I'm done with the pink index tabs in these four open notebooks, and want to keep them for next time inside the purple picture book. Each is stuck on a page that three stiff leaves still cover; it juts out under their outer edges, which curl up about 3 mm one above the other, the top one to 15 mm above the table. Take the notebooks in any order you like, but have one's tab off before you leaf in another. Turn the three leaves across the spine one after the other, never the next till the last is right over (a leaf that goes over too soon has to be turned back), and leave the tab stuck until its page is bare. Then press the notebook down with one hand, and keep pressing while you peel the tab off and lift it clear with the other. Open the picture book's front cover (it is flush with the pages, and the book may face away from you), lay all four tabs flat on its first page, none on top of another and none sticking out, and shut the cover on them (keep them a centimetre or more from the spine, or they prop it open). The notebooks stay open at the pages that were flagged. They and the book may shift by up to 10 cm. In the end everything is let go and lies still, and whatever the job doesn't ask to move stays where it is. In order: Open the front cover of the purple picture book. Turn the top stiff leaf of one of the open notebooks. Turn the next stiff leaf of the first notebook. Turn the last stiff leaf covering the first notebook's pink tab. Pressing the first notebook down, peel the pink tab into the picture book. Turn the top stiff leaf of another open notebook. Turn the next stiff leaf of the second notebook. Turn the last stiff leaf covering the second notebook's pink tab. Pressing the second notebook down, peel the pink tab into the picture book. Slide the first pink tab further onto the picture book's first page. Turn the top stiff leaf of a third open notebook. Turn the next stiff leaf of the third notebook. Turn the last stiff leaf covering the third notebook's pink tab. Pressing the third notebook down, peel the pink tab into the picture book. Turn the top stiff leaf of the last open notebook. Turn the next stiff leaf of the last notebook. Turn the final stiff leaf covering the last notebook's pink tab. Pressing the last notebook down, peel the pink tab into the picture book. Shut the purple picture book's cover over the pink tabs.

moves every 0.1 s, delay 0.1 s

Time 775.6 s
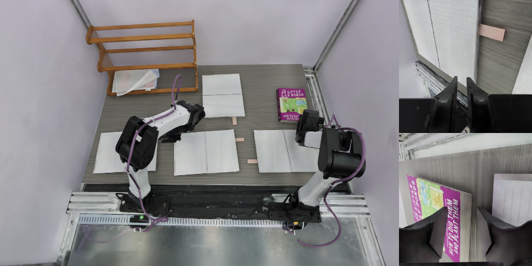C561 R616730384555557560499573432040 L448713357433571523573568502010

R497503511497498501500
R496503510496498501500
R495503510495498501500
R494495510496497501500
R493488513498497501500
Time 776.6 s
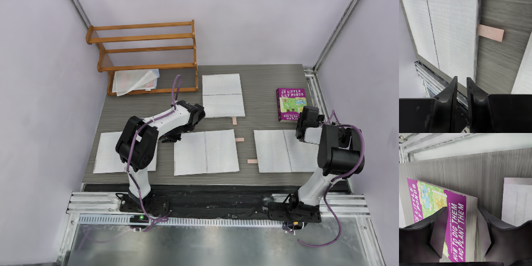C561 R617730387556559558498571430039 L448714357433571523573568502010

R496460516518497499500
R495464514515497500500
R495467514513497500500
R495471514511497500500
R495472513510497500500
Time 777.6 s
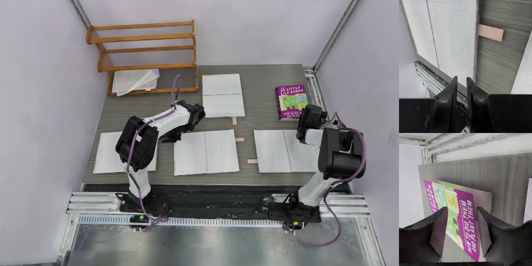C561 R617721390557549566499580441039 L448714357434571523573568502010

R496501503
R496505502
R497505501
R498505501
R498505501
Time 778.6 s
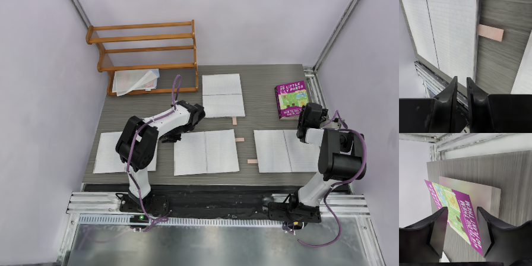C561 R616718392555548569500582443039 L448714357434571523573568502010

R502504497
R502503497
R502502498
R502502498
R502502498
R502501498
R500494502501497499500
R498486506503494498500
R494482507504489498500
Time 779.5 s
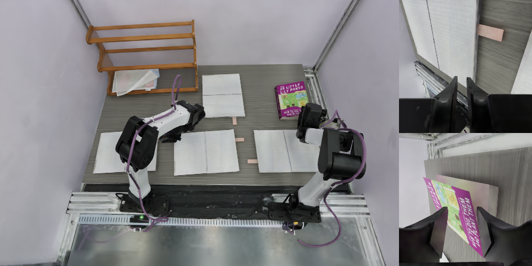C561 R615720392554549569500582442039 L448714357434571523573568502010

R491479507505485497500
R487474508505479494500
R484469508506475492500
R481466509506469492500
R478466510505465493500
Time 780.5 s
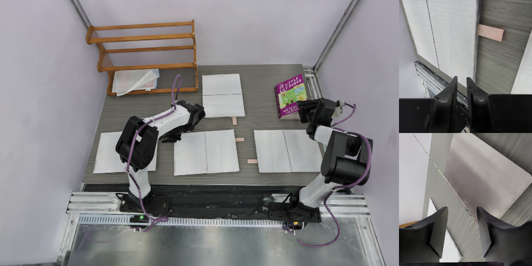C561 R606712396513548587535579450039 L448714357434571523573568502010

R480488499493465488500
R474493498491464486500
R469498496489463485500
R469502493486464483500
R471505491484465482500
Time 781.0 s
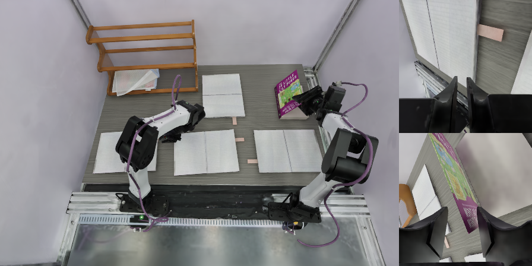C561 R601706399488555583562569463039 L448714357434571523573568502010

R470504491482466480500
R472505491481467479500
R474506490481470480500
R477507490481474481500
R483506494483479481500
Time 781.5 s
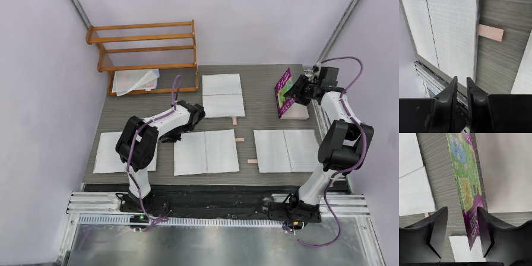C561 R591702402474571565586548482039 L448714357434571523573568502010

R487504499485483481500
R481507511492492480500
R473510519498499479500
R466524510499502478500
R464532503498503477500
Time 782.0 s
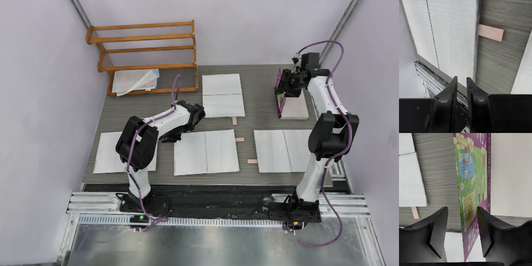C561 R581703407481583553596526493039 L448714357434571523573568502010

R470535501500504477500
R477539500499505478500
R484542500499505480500
R488541500500504481500
R492538497500504484500
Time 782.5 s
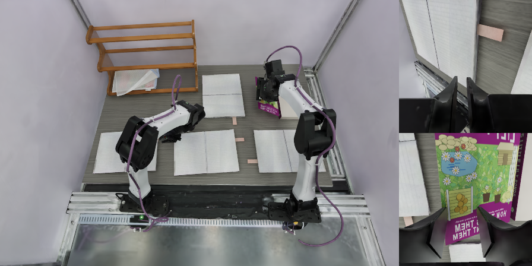C561 R565715407500586551600503496039 L448714357434571523573568502010

R495534496500503486500
R494525497499503491500
R493517497499503495500
R494505494498503497500
R495494491497502498500
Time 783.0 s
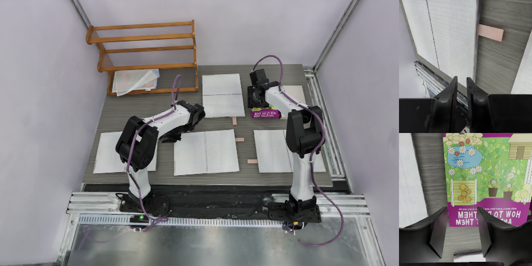C561 R559725405509587548600491497039 L448714357434571523573568502010

R496474498500502499500
R497456505504502500500
R499461507505502500500
R501474503503502499500
R503487496
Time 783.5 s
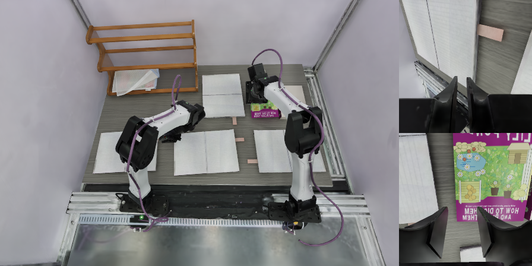C561 R557717407508586550600492497039 L448714357434571523573568502010

R503491495
R503490497
R502489499
R502489500
R501489500
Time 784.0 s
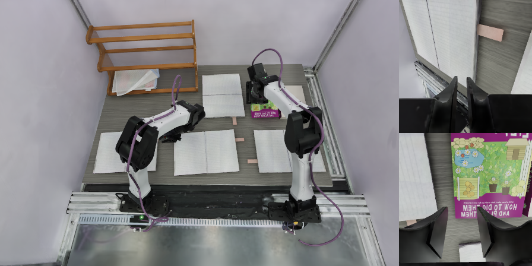C561 R557717405510587548599490496039 L448714357434571523573568502010

R501490501
R500491501
R500493501
R500495501
hold
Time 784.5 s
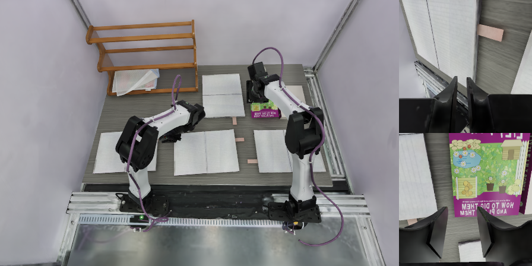C561 R557715406511586550599490495039 L448714357434571523573568502010

hold
R500502500
R500502500
hold
R500502500
hold
hold
R500502500
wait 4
L501504502502500500500
L503509504503500499500
L502518504
L501527503
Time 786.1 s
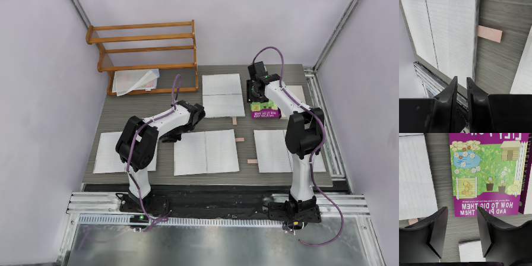C561 R557714406511586550599490495039 L448714357434571524574567503010

L498528497499500501500
L494526493496500503500
L495518493497500503500
L495513494498500502500
L496510494498500502500
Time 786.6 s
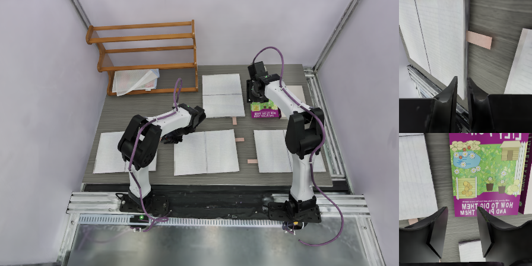C561 R557714406511586550599490495039 L449719358435572525575566504010

L495509494497500503500
L495508494497500503500
L495508494497500503500
L495507494498500502500
L497505496
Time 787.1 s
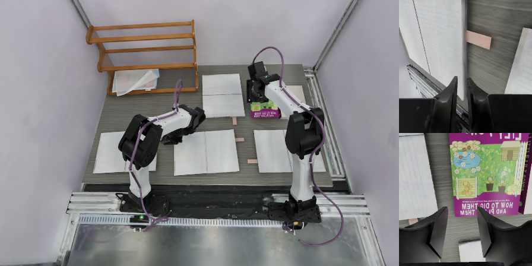C561 R557714406511586550599490495039 L448721357434571524574567503010

L499502499
hold
hold
hold
hold
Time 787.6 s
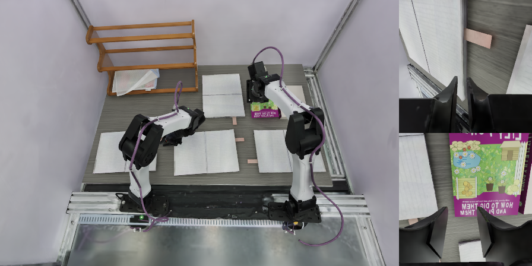C561 R557714406511586550599490495039 L448722356434571523574568502010

L499501501502501503500
L498503502503501506500
L498509502503503510500
L498515501502504512500
L494520501501503509500
L490522502501501505500
L489518503
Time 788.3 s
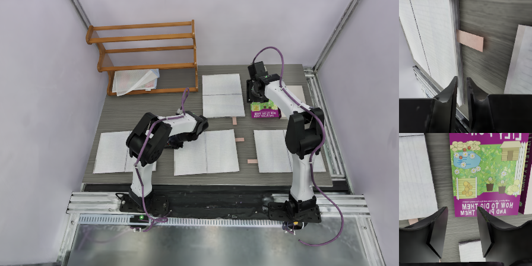C561 R557714406511586550599490495039 L448728355428565526567574499010

L491514504502499501500
L492510504
L493508504500500502500
L493507503
L493509502
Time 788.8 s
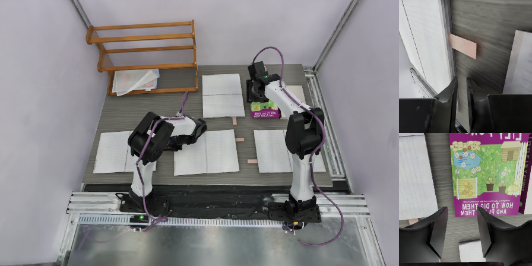C561 R557714406511586550599490495039 L446732355428564527566575500010

L492510501
L491511500
L491511501
L491511501
L491509501500497498500
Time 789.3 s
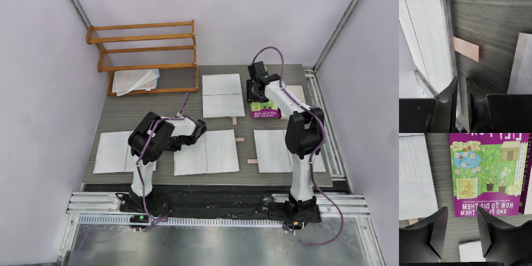C561 R557714406511586550599490495039 L444732356426561528564577498010

L490508502501497497500
L489507501501497496500
L488506500501497496500
L489504499501496495500
L491502498500496495500
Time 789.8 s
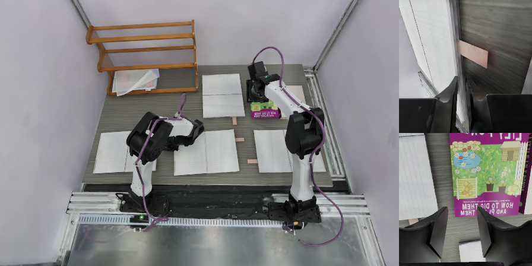C561 R557714406511586550599490495039 L441732356425560529562579497009

L490499496499496496500
L488496494497496497500
L487492493497496498500
L486488492496496499500
L488481495498497501500
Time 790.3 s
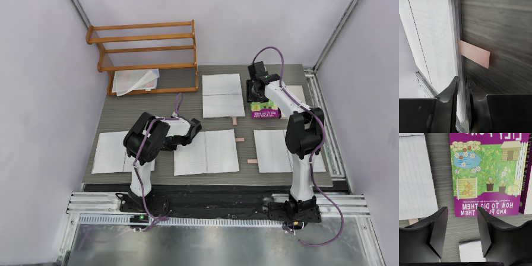C561 R557714406511586550599490495039 L439732356426561528563577499009

L490473499500497502500
L489470498500499508500
L488467498501499514500
L487470501501500518500
L487474503501500519500
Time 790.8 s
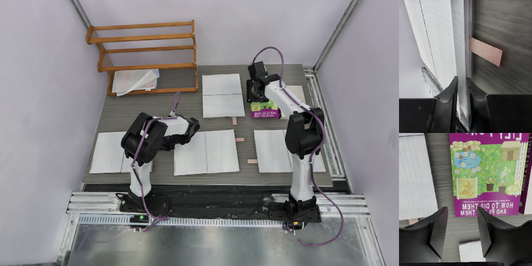C561 R557714406511586550599490495039 L437728355422558525560580500009

L489481503500501516500
L491485503500501511500
L494486503500501507500
L497488504501500504500
L498490504501500503500
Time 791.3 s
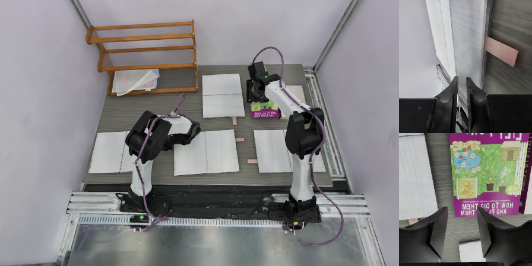C561 R557714406511586550599490495039 L434725355416547526549587499009

L499491504
L499492504
L499495503
L499497502
hold
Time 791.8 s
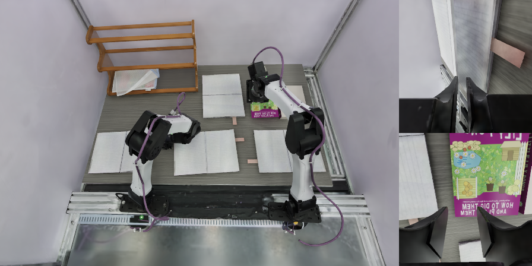C561 R557714406511586550599490495039 L434722355415545526547588499009

hold
hold
hold
L495498503499502500510
L491495507499506500510
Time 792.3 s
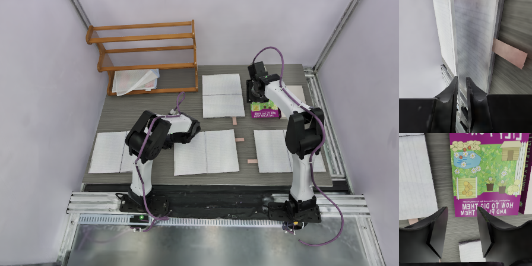C561 R557714406511586550599490495039 L434722356414545526546589500010

L476486508498507501507
L462477508498507501500
L452467508499506500500
L448462511500506500500
L447466514502507500500
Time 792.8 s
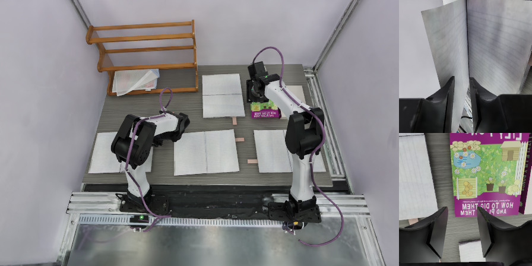C561 R557714406511586550599490495039 L421716357415546526546589496018

L445471516503508501500
L443482514503508501500
L442490513504507501500
L453503506503504500500
L464513500502502498500
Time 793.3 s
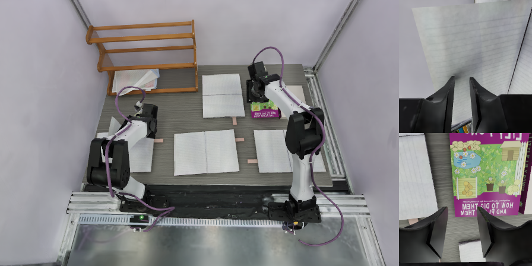C561 R557714406511586550599490495039 L397707356414544525545589498018

L494517494501501494500
L517518488501499490500
L544513490503499487500
L561511490503498483500
L575510498506497481500
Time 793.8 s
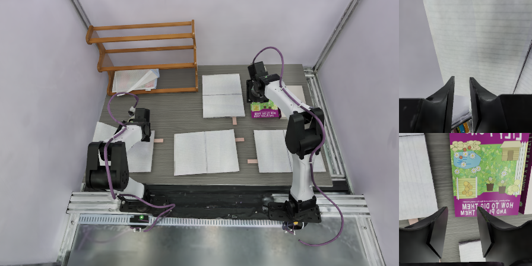C561 R557714406511586550599490495039 L396710351415548520548588497018

L581515499505496479500
L584524497503496478500
L585529495502496478500
L579530496502497480500
L574530498501498482500
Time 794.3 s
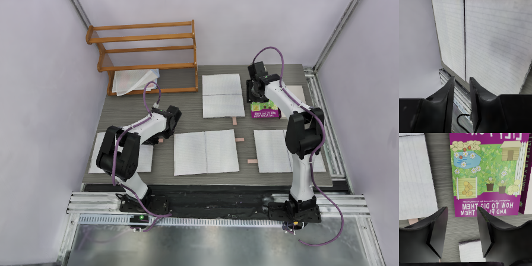C561 R557714406511586550599490495039 L425714356425561526563577500018

L556525498500499486500
L541519499499501490500
L524513498499500493500
L515508497499500494500
L511506497499500495500
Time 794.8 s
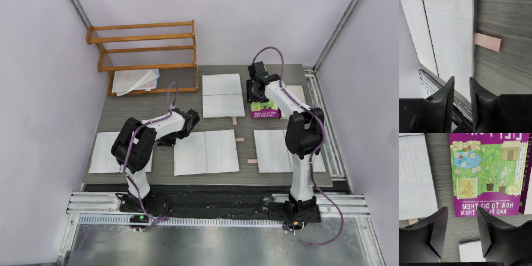C561 R557714406511586550599490495039 L441720356432567528570571499018

L510505497499500495500
L509505497499500495500
L510505498499500495500
L509505498499500496500
L507503499499501497500
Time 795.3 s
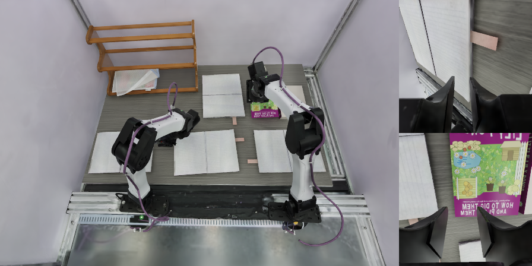C561 R557714406511586550599490495039 L442720356433569527572570499018

L504502500
L502502501
L500501501
hold
hold
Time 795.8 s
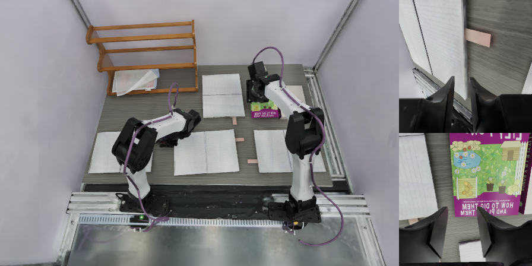C561 R557714406511586550599490495039 L444721355435571526573568499018

hold
hold
hold
hold
hold
L499500500500500500489
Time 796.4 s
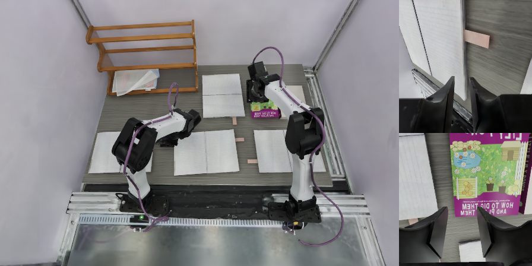C561 R557714406511586550599490495039 L444721356435571527573568499018

L499500500500500500489
L499500500500500500492
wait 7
L497503500502499504500
L494506501504499507500
L493514500505500510500
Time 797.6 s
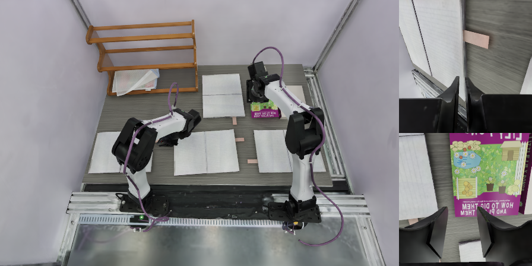C561 R557714406511586550599490495039 L444721356435571527573568499006

L492521499505500513500
L490525498502500511500
L488526500501499507500
L488520500502498504500
L489516500502499503500
